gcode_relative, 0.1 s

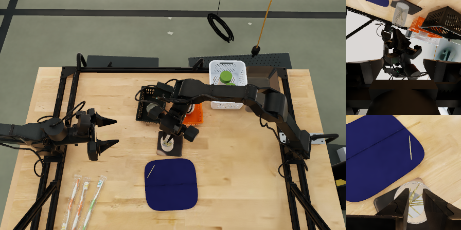R 25 27 96, -55 34 -76, 53 85 -1, 14. L 29 207 160, 18 -97 -17, 93 23 -28, 80. Camera -273 -2 1023, 39 1 -92, 1 -100 -1

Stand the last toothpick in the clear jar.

T1 G91 G1 X-16.6 Y9.7 Z-8.3 A-1.6 B-2.1 C-1.4 S14.1
